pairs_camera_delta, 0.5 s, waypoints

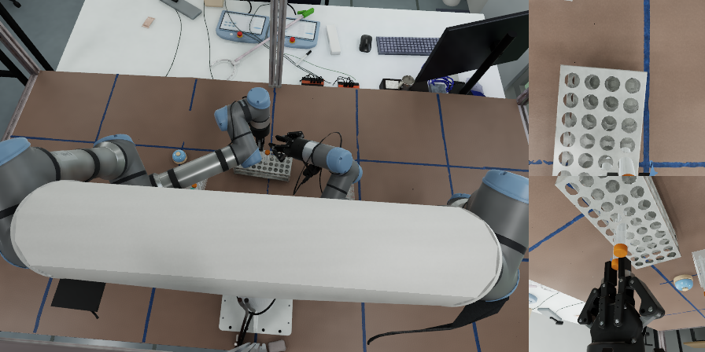R 41 -126 1292, -65 -26 71, -63 70 -32, 36. L -14 -125 1446, 2 44 90, 8 -89 44, 21. Camera 1394, 0 -42 -91

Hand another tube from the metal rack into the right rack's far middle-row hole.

R: position x=+0 y=+0 z=+0 | L: position x=+4 y=-19 z=-37 rotation rx=+0.9 ry=-0.6 rz=+0.3 grip=-21
